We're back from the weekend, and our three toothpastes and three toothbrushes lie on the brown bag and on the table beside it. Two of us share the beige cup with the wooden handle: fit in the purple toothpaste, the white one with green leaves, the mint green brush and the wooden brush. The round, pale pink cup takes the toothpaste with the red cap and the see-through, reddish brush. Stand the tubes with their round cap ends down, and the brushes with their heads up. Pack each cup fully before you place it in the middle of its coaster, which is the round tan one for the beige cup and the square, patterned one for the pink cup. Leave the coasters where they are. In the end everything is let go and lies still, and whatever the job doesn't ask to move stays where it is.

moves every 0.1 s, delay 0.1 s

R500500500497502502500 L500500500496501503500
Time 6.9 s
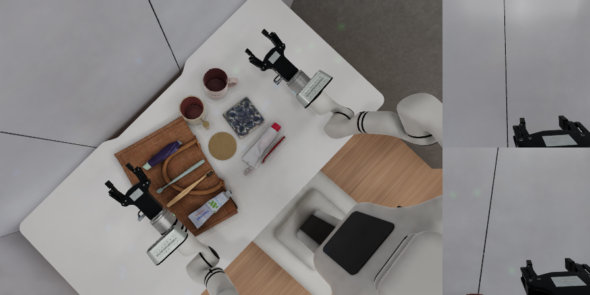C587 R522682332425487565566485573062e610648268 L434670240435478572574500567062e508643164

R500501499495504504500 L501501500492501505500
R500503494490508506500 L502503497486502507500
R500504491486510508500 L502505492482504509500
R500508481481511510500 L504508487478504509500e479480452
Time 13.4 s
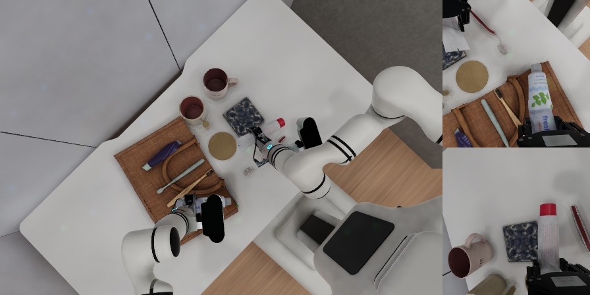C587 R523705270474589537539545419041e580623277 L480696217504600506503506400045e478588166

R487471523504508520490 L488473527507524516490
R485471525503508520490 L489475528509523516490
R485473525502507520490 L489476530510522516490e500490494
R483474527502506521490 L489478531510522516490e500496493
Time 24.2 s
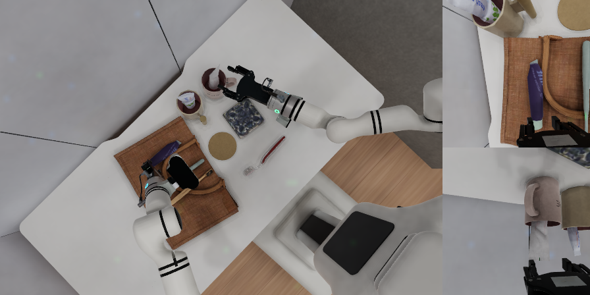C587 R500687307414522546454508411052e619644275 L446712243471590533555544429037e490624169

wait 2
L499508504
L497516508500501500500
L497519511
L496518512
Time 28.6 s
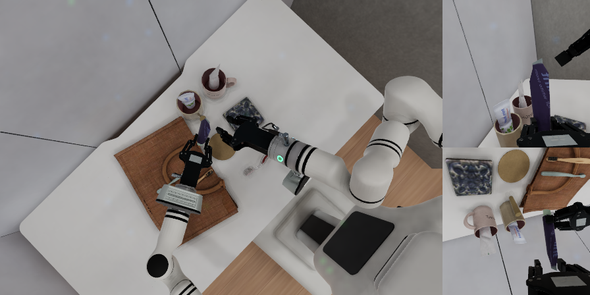C587 R498662268431556545432470433035e588636270 L486686265523535591595513471027e502640154

R488502485495518498500e459481464 L502498501
R492503493498513498500e470477482
R493501499501509498500
R497501500500505499500
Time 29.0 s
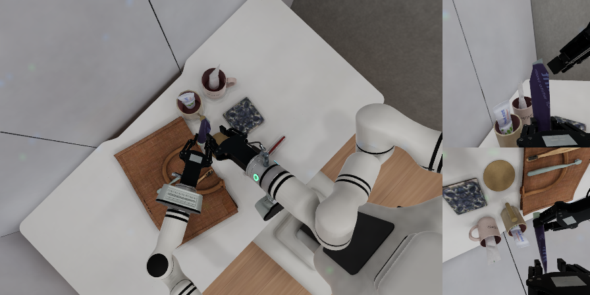C587 R494663265443560556419468451035e574631258 L487685265523535591595513471027e502640154

R499501498
hold
hold
R494507505
R488513510500500501500
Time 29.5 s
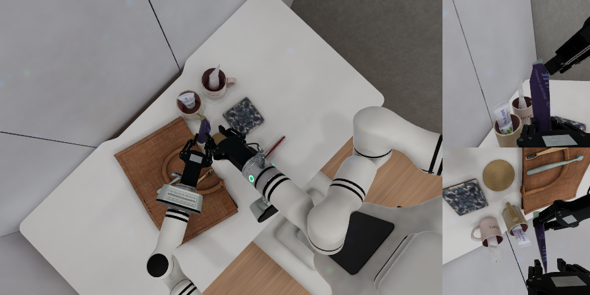C587 R493663265443561556419468451035e572630257 L487685265523535591595513471027e502640154

R488514513
R489513512e496490512
R492509508e494486512
R494501508
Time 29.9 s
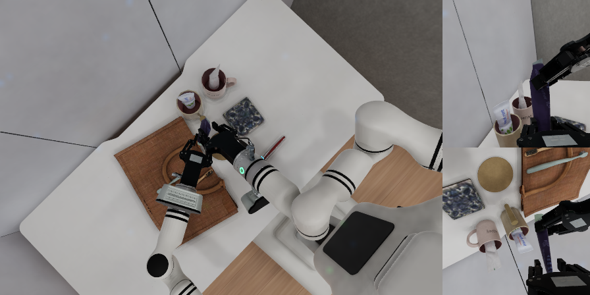C587 R489669270443561556418468452035e572628260 L487685265523535591595513471027e502640154

R497500503501500500465
R499500501500500500466
R500500500500500500479
R500500499500500500490
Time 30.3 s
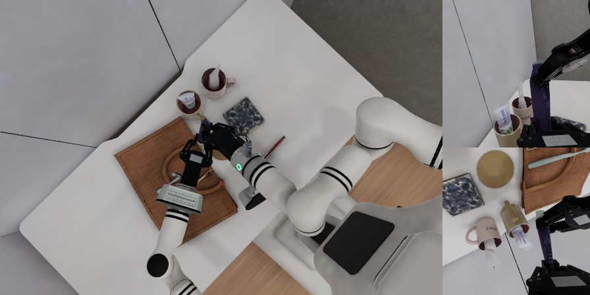C587 R488669271443560556418468452010e572627261 L487685265523535591595513471027e502640154

R499500499500500500491
R500500499500500500491
R500500500
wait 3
L500501500500500500514
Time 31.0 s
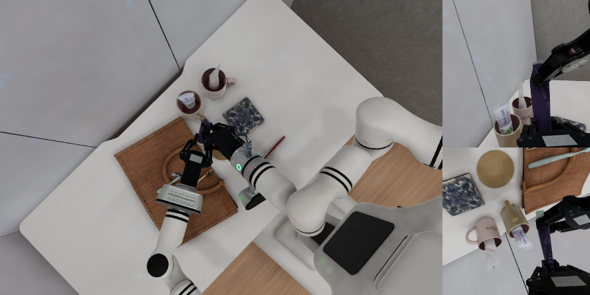C587 R488669271443560556418468452010e572627261 L487685265523535591595513471027e502640154

L500501500500500500514
L500500500500500500511
hold
hold
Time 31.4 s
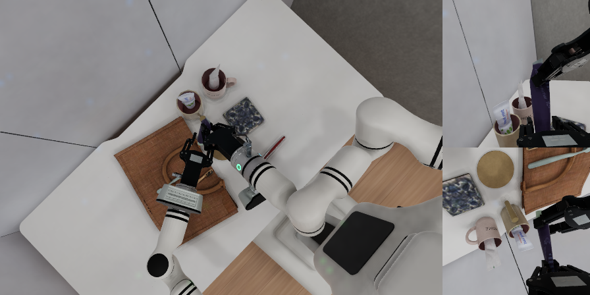C587 R488669271443560556418468452010e572627261 L487685265523535591595513471039e502640154

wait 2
R501500504502499499491 L497497490
R501500509504499497491 L495493481
R499501512507497493491 L492495475496503502500
R496501513510495490491e488479505 L491496474492506504500
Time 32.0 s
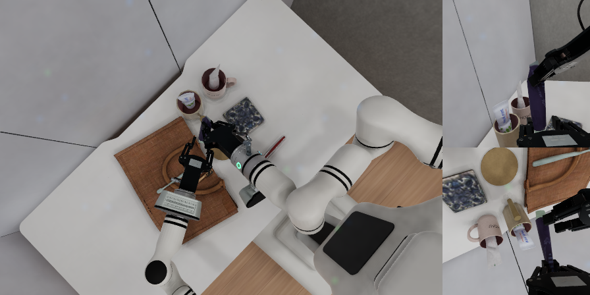C587 R489670273445561557418475448010e571625263 L486683259525536590594512469039e500637151

R491501515512491489491e489475509 L487501471487511508500
R485498520514488489491 L483506468483514511500
R484500521512486492491 L478510468483515515477
R483503518510483494491 L477512470484515518477
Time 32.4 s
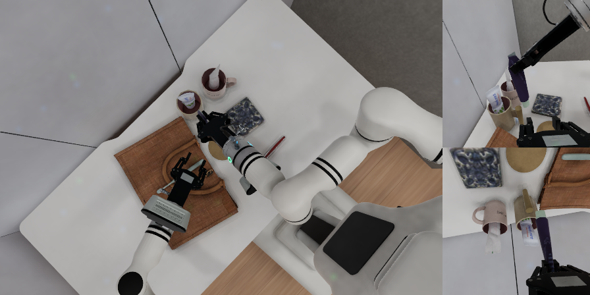C587 R483671279444560558427497432010e570619267 L481686247534558574584517449032e491628150

R484505518507481497491 L474518472485513520485
R484505517505480501491 L471522473487513521500
R486506517504481503491 L467530469487510522500
R487506515503481505491 L463534468489508523500
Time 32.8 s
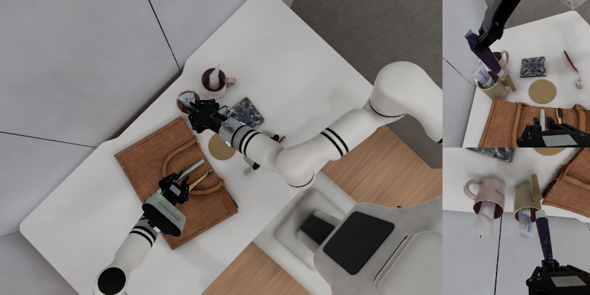C587 R477673284430556544450504414010e577618278 L469696235525580555566528430017e486621153

R490504511502484505491 L463535469492505520500
R495504510502487505491 L466535470493503516500
R497502505501490504491 L475528478495501512500
R501503505501494502491 L484521485496500508500
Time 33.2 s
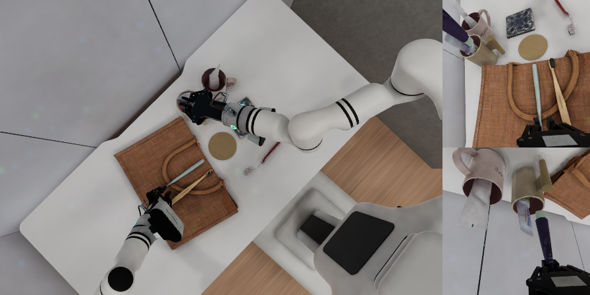C587 R473674287419550530467503406010e585619286 L456708225508588547554536424017e486621151

R501501503501497502491 L493511493498501504500
R501502502 L498504498
R501502501
hold
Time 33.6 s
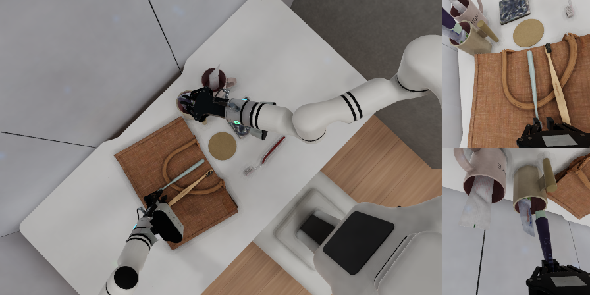C587 R473674288416548527471503404010e589620287 L454712223504589545552537423017e487622151

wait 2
R500508500 L499508504
R500516500501500501491 L499516508
R501522500 L502518512
R501523499 L503517513
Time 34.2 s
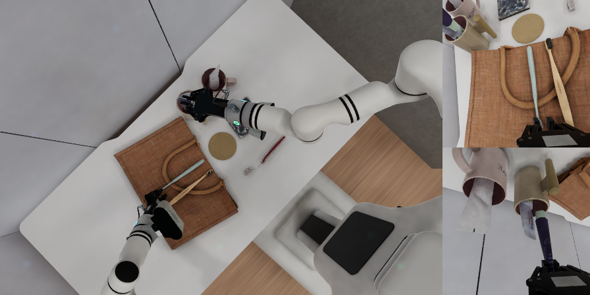C587 R473678288416546528471504404010e589622286 L453717224503590544551537422017e487623155

R500521500 L502512511
R500521500 L502509509
R501521500 L501505508
R501521500 L502503506
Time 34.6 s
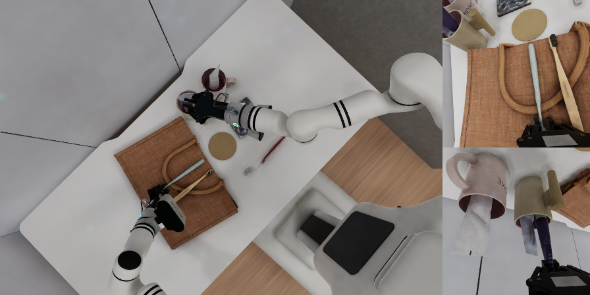C587 R473687288416546528471504404010e590628281 L453722227503590544551536422017e489625162

R500521500 L501502505501499500483
R500521500 L500502503500499500483
R500519500 L500501501500499500493
R500518500
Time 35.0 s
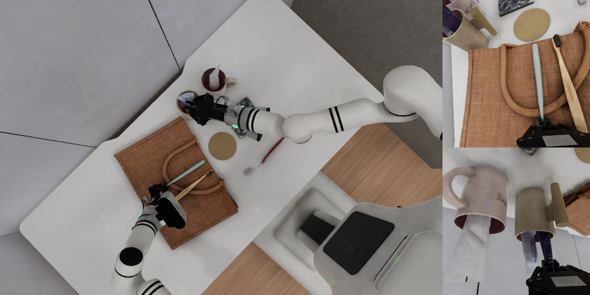C587 R473694288416546528471504404010e590632278 L453723228503589545552537423005e489625163

R500515500
R500514500
R500511500
R501508500
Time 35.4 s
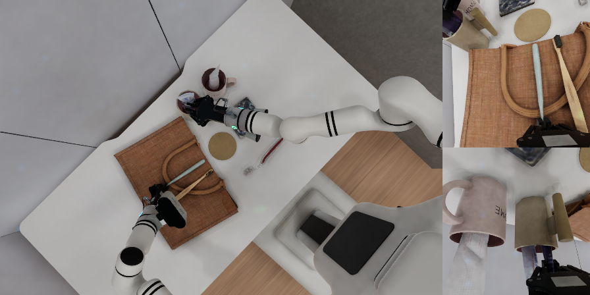C587 R473701289416547528471504404010e589636273 L454723228503589545552537423005e489625163

R500504500
hold
hold
hold
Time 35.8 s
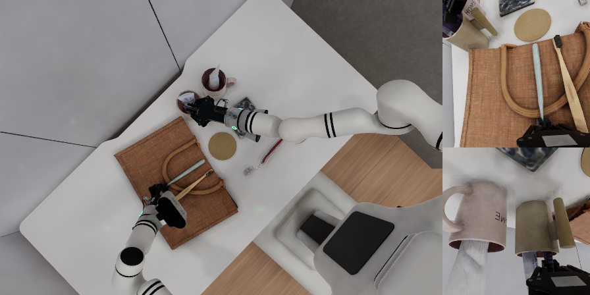C587 R473702289416547528471504404010e589636272 L454723228503589545552537423005e489625163

hold
R500500500499500500514
R500500500500500500511
R500499501500500500508
hold
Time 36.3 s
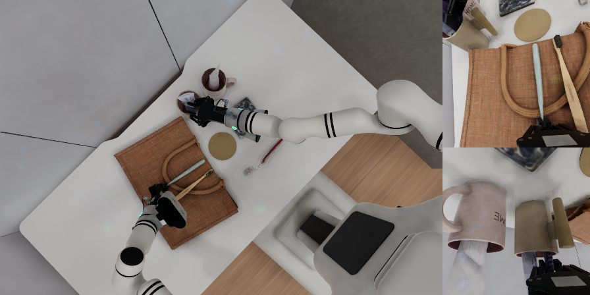C587 R473702289416547528471503405020e589636273 L454723228503589545552537423005e489625162

hold
hold
R506494497 L500491498500501501496
R512488496 L500481496
R515488497503500498500 L497477499498506509496
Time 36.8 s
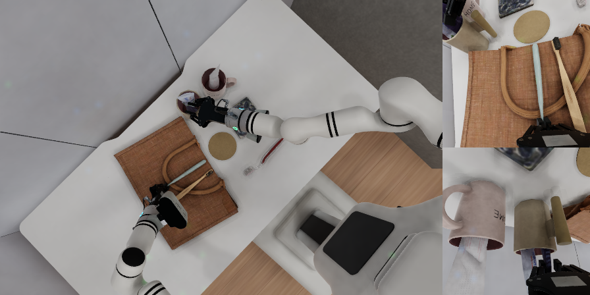C587 R475699287416547527471503404020e590635275 L455719228503589545552537423005e488625159

R516489498506499495500 L497478502496511516496
R518492493509498490500 L499474514497515520496
R520492492513497487500 L498472519496516522496
R524495487514496484500 L500469528497518523496
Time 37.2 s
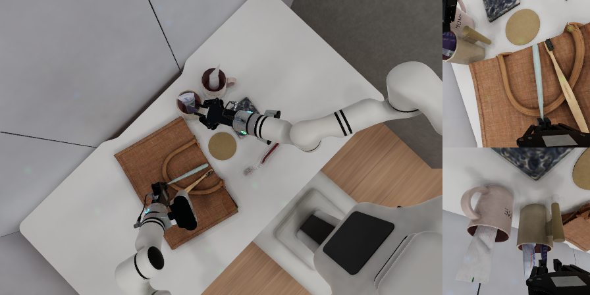C587 R482697285421554531474517405020e591630280 L455712230489591541530542414005e486622152

R528498485513496482500 L500468532497518523496
R530501482512495481500 L501468535497519522496
R531503481511495480500 L503469537496520521496
R532505480509495479500 L504469539497519520496e494485526
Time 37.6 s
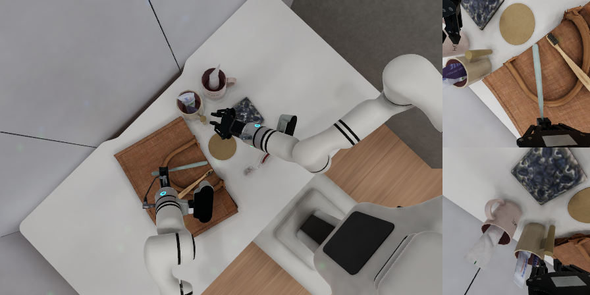C587 R496697278439570538490541409020e582621281 L455699244469585542487540409005e484617157

R532507478507494478500 L507470541497520520496e495485527
R532508478504493478500e485495486 L505467541498521520496
R532509478503493479500e488498486 L506468541498521519496
R533513480501493479500 L508471541499521518496
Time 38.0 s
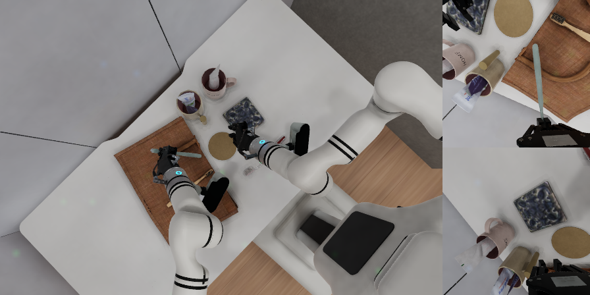C587 R510701269461584538514546412020e574617276 L457687259459577550451527417005e483612167

R532514480500492479500 L508471541500522517496
R530513483499491480500 L509471540501523516496
R530514482497490480500 L508471539502523516496
R528515484496490480500 L506472536504522515496
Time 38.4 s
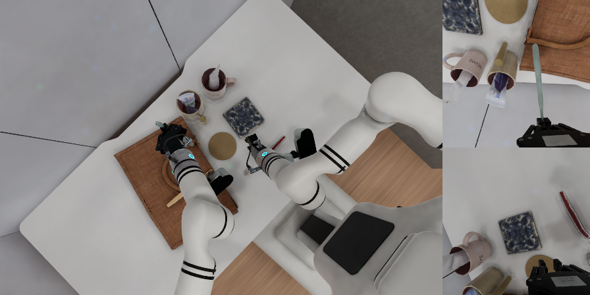C587 R523707260484594531540535415020e571616271 L462676275461566564421512440005e482608171

R527516485495489481500 L506473534506523513496e496486500
R524516487495488483500 L506476529510522512496e497496490
R522517488494487483500 L505476526514521510496
R516515490494489486500 L505488516516516506496
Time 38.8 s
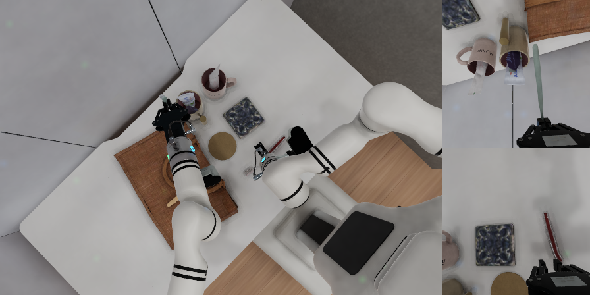C587 R534714254505597522564513424020e568617267 L466666288475549584405503470005e482608169

R511513494495491489500 L502494508517510502496
R506510497496493492500 L506505501512506499496
R503507498497496495500 L505506499509503498496
R501503499499498498500 L504503501505501499496
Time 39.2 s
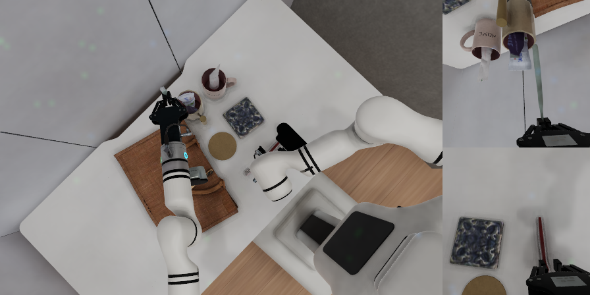C587 R537718253515597517573501432020e567618263 L466663290484530594402505481005e486620162

L503504500
L502499501
L500498501
L500498501
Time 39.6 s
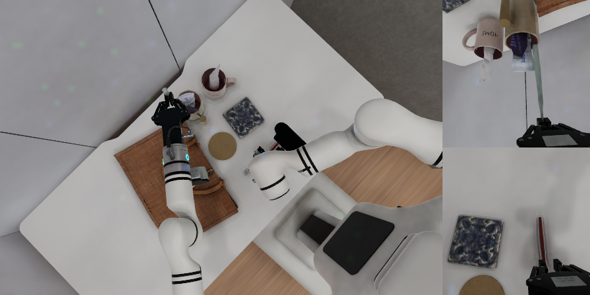C587 R537718253515597517574500432020e567618262 L466664290484529594402506481005e488624161

L500498502
L500498501
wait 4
R500505499500501500500 L502507500500501500496
R499510497500502501500 L504515499499502500496
R501514499 L504521499
R503517501 L503521501
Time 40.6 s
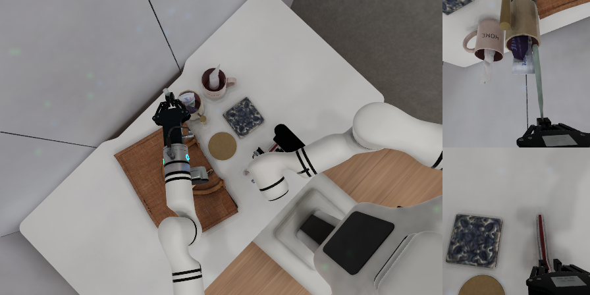C587 R536722252514598516572501431020e567620261 L467669290485530594402506483005e489626162

R503515503 L503521501
R503513502 L504521501
R503510502 L504521501
R503508501 L504522502
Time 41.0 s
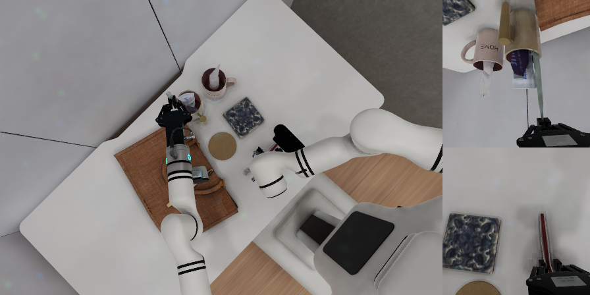C587 R537726253514598516572501431020e568622259 L467675290485530594402505483005e493630164

R502506501e498498499 L504522502
R501506501e498497499 L504521502
R499503503 L504519502
R500503502 L505518502
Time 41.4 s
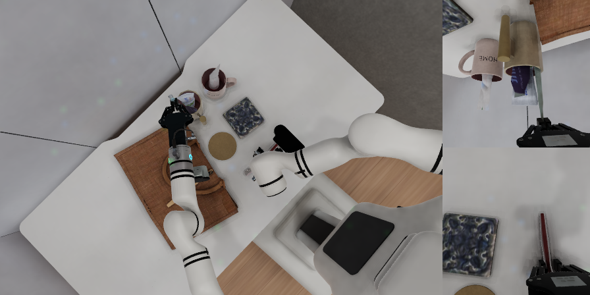C587 R538729253514598517572501431020e567622258 L467684291485530594402506482005e498634169

R501502500 L505516502
L505514503
L504510503
L505507502
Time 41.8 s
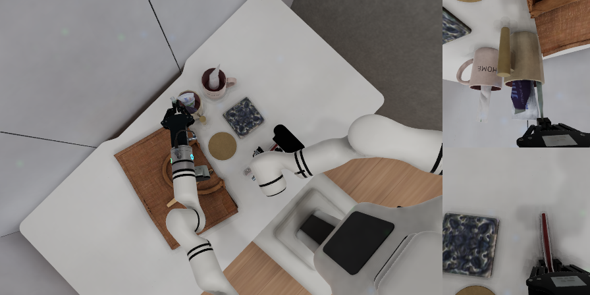C587 R538729253514598517572501431020e568623258 L467689291485530594402506482005e501636172

L504503502
L503501501
hold
hold
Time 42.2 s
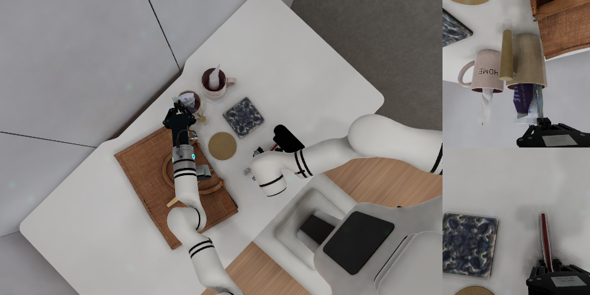C587 R538729253514598516572501431020e568623258 L468690292485530594402506483005e502636174

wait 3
R500501500
hold
R500502500
R500502500
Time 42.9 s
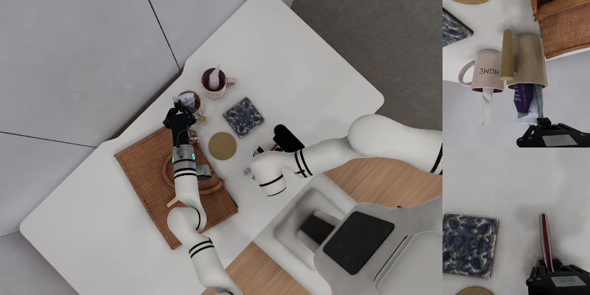C587 R538730253514598516572501431020e568623258 L468690291485530594402506483005e502636174

R500502500
R500502500
R500502499
R500502499
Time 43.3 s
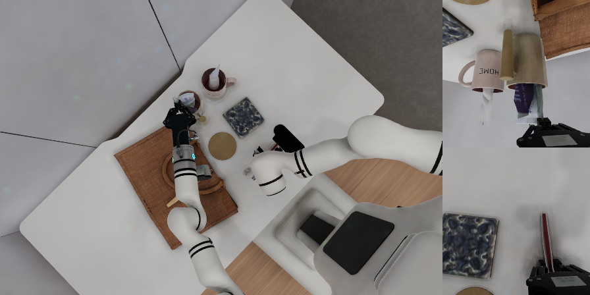C587 R538730253514598516572501431020e568623257 L468690291485530594402506483005e502636174

R500500500
hold
hold
hold
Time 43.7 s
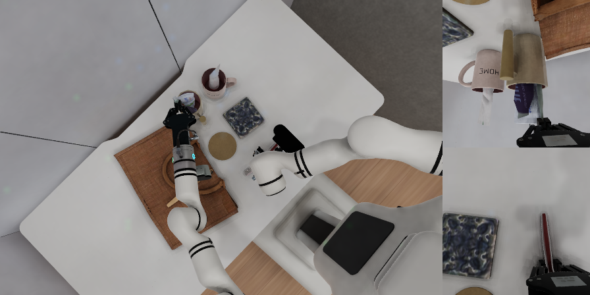C587 R538730253514598516573501431020e568623257 L468690291485530594402506483005e502636174

R500500500500500500480
R500501500500500500480
R500501500500500500489
R500500500500500500489
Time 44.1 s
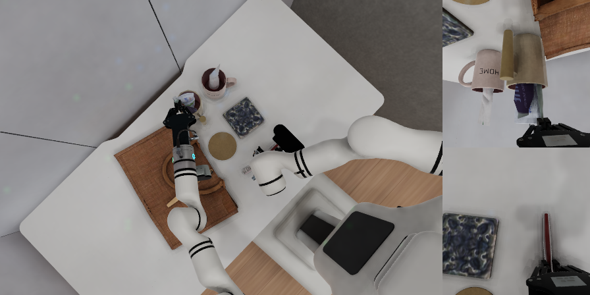C587 R538730253514598516572501431012e568623257 L468690291485530594402506483005e502636174

R500500500500500500489
hold
L500500500500501500514
L500500500500501500509
L498500500500500500506
L499500500
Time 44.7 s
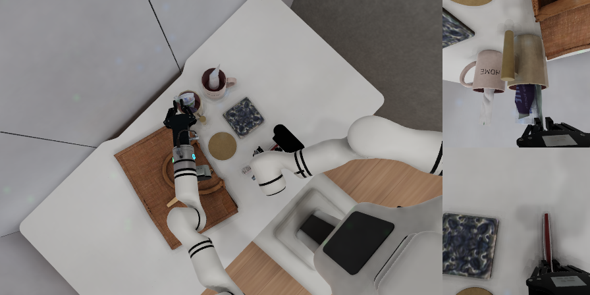C587 R538730253514598516572501431012e568623257 L468691291486530594402506484014e502636174

hold
hold
R499490499 L501493491
R499480498501500501490 L503488483
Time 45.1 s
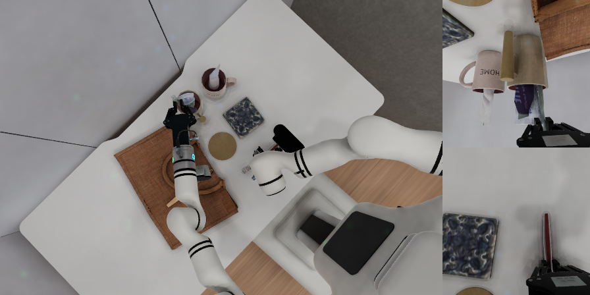C587 R538729253515598516572501431012e568622259 L470689291487530595401507484014e501635171

R493475502505503509490 L498492475494498504500
R489475506508504516490 L495496473488496508500
R487474512508503520490 L498498473482496510500
R482473517507504524490 L498503471477495512500
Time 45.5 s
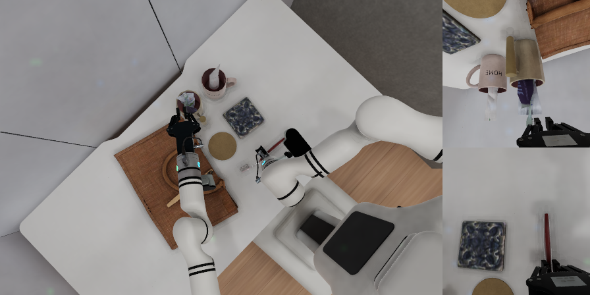C587 R533719255496596526564523426012e570617268 L472688282482543588402496481014e493629162

R479470522504505525490 L497502473475497512500
R479468525502505525490 L500503475474499510500
R477466530500505526490e533506537 L501503476473501509500
R477466531497505526490e542512537 L505504478473503507500
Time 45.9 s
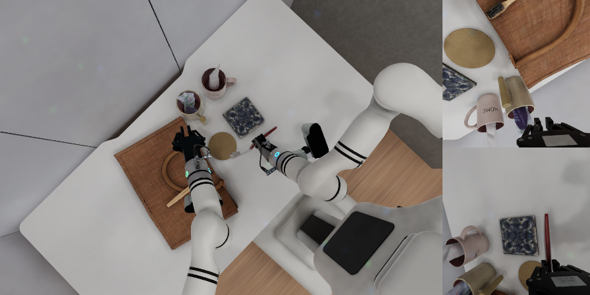C587 R523706266462586533544549424012e578614281 L474693269472570565404474486014e484610170

R478468535494509525490 L507506478474506505500
R477468536493508525490 L510508478475507504500
R475470538492508525490e552512523 L510510476475508503500e511485529
R477474540491509524490e553517515 L514512476475510502500e513498525
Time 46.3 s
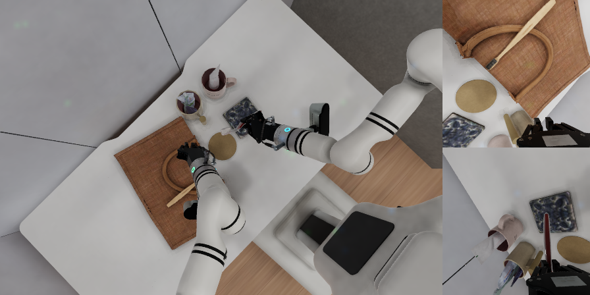C587 R512692280435569532515553417012e596618291 L476697258470588537407465510014e486596185

R479479540489511523490 L516518472475511500500
R479482540489511523490 L517518473476513500500
R479485538489511522490 L515518475477514500500
R481490536488511521490 L516518475477516500500e520522520
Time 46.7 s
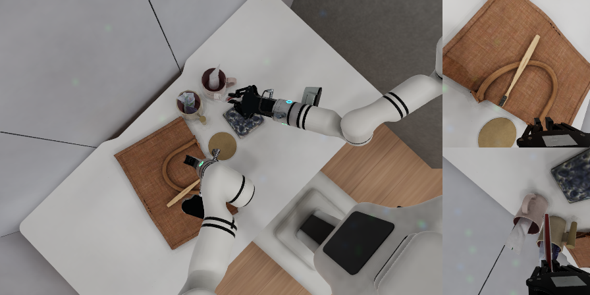C587 R502683296419547535484540410012e613627291 L481704246473596509413471540014e492598195

R484493529487512521490 L515518477479517501500e521525518
R487497526486512520490 L513520476479518502500
R491501516487511517490 L510515484482517502500
R495504511490510513490e503531460 L509511491486515501500
